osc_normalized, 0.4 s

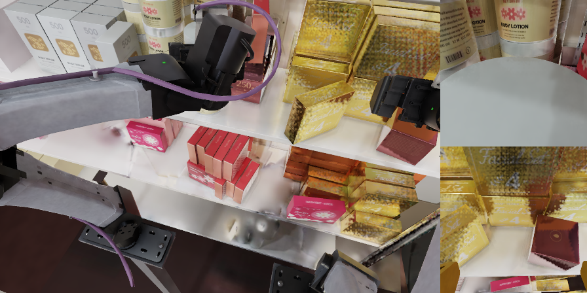R 275 -269 204, 85 -2 -53, -2 -100 1, 93. L 317 118 206, 91 36 -19, 36 -93 -5, 90. Camera -140 -46 498, 59 18 -78, 29 -96 0

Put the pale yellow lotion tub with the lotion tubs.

[0.000, 0.000, 0.000, 0.000, 0.000, 0.000, -1.00, 0.177, 0.059, -0.048, -0.002, 0.005, 0.107, -0.51]
